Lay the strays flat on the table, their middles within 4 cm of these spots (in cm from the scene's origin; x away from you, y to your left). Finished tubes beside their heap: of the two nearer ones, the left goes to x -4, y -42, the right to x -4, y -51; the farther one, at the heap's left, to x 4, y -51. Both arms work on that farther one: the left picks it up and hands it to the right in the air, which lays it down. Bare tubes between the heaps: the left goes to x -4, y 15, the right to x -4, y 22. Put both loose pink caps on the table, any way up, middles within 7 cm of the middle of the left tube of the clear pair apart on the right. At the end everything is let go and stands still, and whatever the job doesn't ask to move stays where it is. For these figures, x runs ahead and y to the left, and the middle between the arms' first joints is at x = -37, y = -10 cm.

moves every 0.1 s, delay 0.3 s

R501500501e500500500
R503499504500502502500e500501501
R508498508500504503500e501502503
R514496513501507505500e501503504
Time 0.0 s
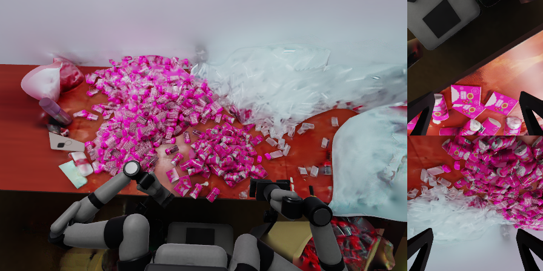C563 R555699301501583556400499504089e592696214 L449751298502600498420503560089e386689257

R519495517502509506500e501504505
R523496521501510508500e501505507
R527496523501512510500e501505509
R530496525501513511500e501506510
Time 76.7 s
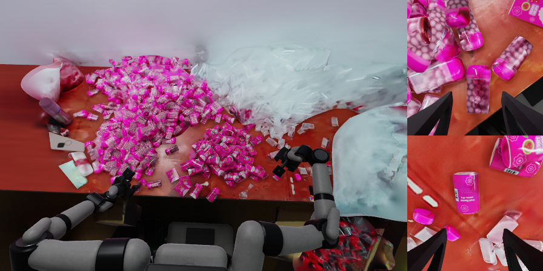C563 R596755336499600498426501568060e592687256 L413763316536582546579500439051e390651245

R431497506502496500500e494488510
R429497499503496501500e493486510
R429496492503496501500e493485509
R431496484502496500500e492485509
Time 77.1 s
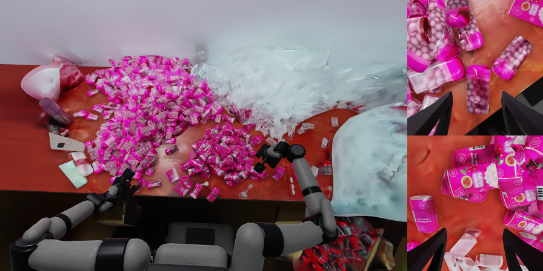C563 R574756341499600498424500565060e590684259 L413763316536582546579500439051e390651245

R434496478502496500500e492484508
R439496471503496500500e492483507
R447496466502497500500e493483505
R455496463e493484504
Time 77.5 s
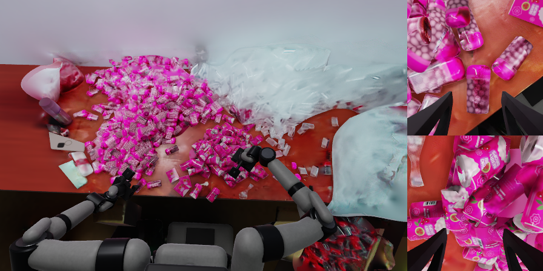C563 R542758335498600498421499561060e588678263 L413763316536582546579500439051e390651245

R463497463e494485503
R471497463501499499500e495486502
R479496468e495488501
R485496475e496489501
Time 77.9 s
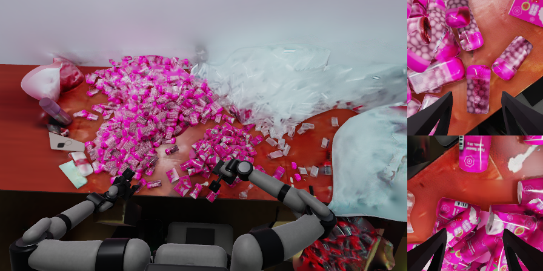C563 R520758320498600498419499558060e585672265 L413763316536582546579500439051e390651245

R490497482e497492501
R495497490e498495501
R497497498e499498501
R499498501
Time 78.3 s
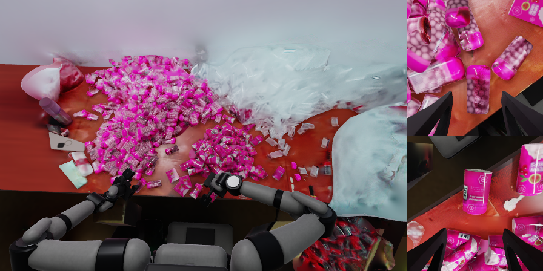C563 R512758306499600498418500558060e583668265 L413763316536582546579500439051e390651245

hold
hold
hold
hold
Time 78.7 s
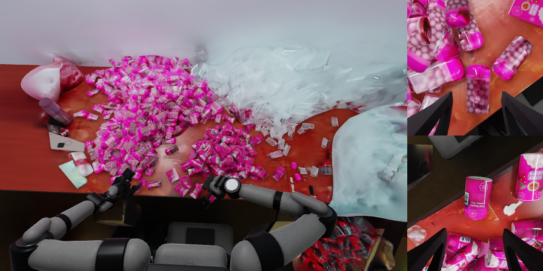C563 R511757304499600499418500558060e583668265 L413763316536582545579500439051e390651245

R499515501
R498530501
R498526498
R498526496
R497531501499499500500
R499526499
R498522495
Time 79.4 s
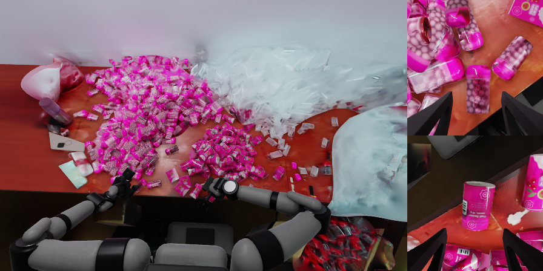C563 R510766305499600500418499557060e582672267 L413763316536582545579500439051e390651245

R497521498
R498520498
R499514496
R498507497500500500471
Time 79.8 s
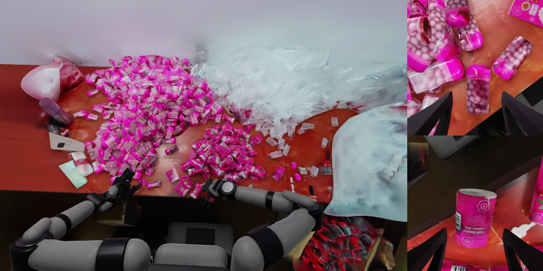C563 R510775306499600500418500558060e580678269 L413763316536582545579500439051e390651245

R499503498500500500471
R499502498499500500484
R499502498499500500491
R499502498499500500491
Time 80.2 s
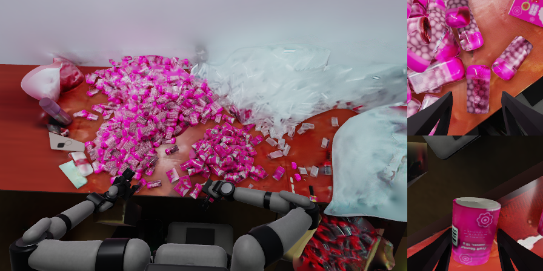C563 R510779306500600500418500557047e579681270 L413763316536582545579500439051e390651245

R499502498499500500491
R500481499
R500461499
R501468502
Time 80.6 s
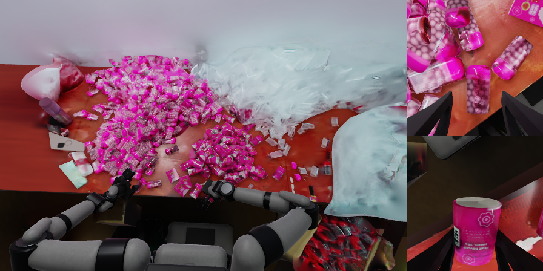C563 R509779305500600500418500557041e579680270 L413763316536582545579500439051e390651245

R504487507
R504500502
R503500501
R502499501
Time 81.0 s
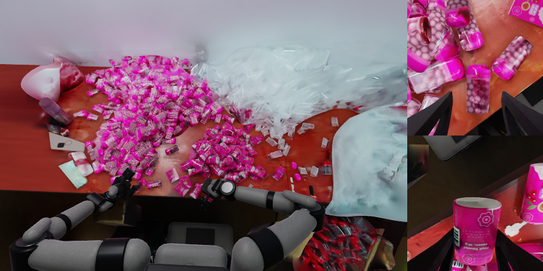C563 R508770305499600499418499557041e580675269 L413763316536582545579500439051e390651245

hold
hold
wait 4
R513486501
R526473502
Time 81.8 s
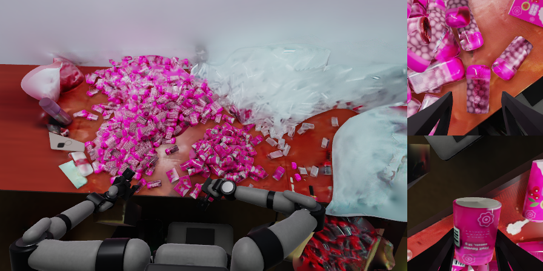C563 R509770305499600499418500557041e581674268 L413763316536582545579500439051e390651245

R537476508502501500490
R538487511503502500490
R533494505
R532498504500502500490
R535499508
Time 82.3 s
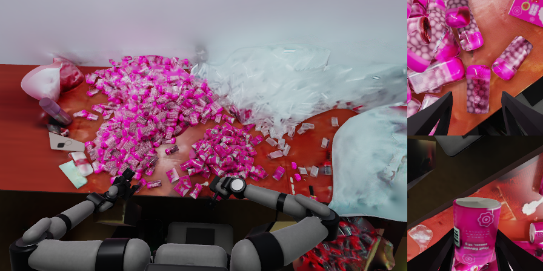C563 R520763305500600498418501557041e585667262 L413763316536582545579500439051e390651245

R534500508
R533501507501502500490
R533502507501503501490
R533503507501503500490
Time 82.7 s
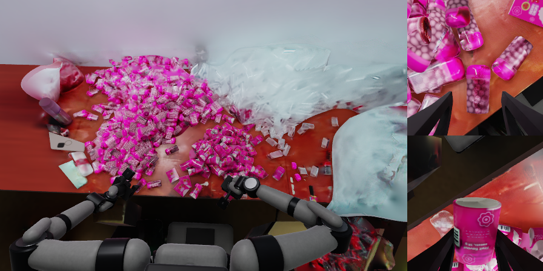C563 R533763305500600497419502559041e588662255 L413763316536582545579500439051e390651245

R534504505
R533505504501501501490
R532506504501502501490
R534506505501502500490
